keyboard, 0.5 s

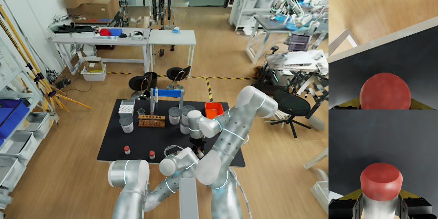R 284 1229 628, 20 92 -33, 85 0 52, 41. L 115 1229 616, 26 77 58, -91 0 41, 40. Camera 1269, 0 75 67, 100 0 0

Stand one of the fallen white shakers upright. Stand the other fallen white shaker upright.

R> d1 r7 k1 q2 j2 x15 L> r7 s1 i1 e4 j2 x16
